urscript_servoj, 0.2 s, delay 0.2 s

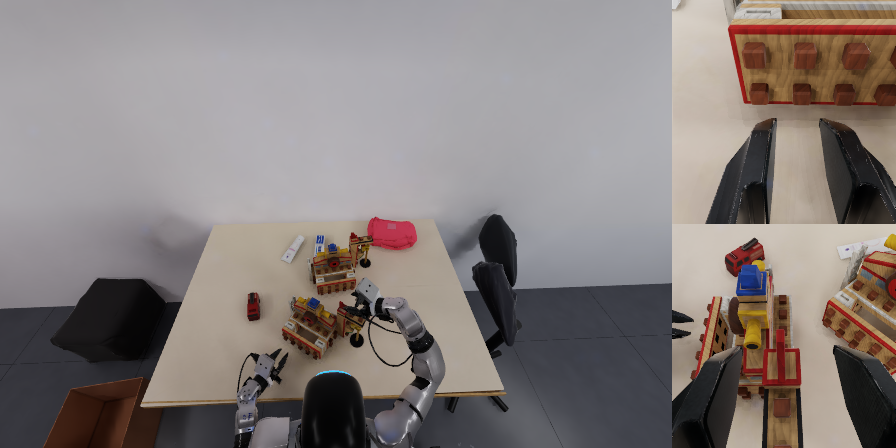R joints -83 -58 21 0 60 73 40, 339 -49 249, 39 77 -50, 88 -47 -4, 50. L joints 12 19 18 -26 -15 18 -39, 247 175 47, 86 -45 -25, -47 -88 -1, 24. Camera -61 -8 1004, 70 1 -72, 2 -100 1
servoj([-1.4546, -1.0123, 0.3594, 0.0036, 1.0530, 1.2817, 0.7021]) # right
rq_move(99) # right
servoj([0.2084, 0.3241, 0.3106, -0.4604, -0.2553, 0.3224, -0.6849]) # left
rq_move(180) # left

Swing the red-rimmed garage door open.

servoj([-1.7992, -0.7677, 0.6556, 0.4363, 0.8792, 1.3108, 0.8489]) # right
rq_move(95) # right
servoj([0.2069, 0.3145, 0.2891, -0.4602, -0.2457, 0.3194, -0.6779]) # left
rq_move(181) # left
